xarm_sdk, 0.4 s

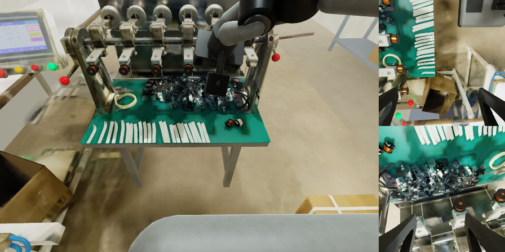R 498 11 294, 51 16 -84, 4 98 21, 53. L 487 175 477, -5 -1 -100, -100 1 5, 89. Base. Camera 62 61 534, 70 1 -71, 0 -100 -1
right.set_servo_cartesian([497.7, 11.3, 294.4, 165.9, 29.5, 170.9])
right.set_gripper_position(498)
left.set_servo_cartesian([487.1, 174.7, 476.6, 177.3, -0.9, -90.5])
left.set_gripper_position(843)
base.move(0.0, 0.0, 0.0)

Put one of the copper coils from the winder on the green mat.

right.set_servo_cartesian([497.9, 11.3, 294.4, 165.9, 29.6, 170.9])
right.set_gripper_position(506)
left.set_servo_cartesian([487.2, 174.7, 476.6, 177.4, -0.9, -90.5])
base.move(17.6, 9.4, 0.0)
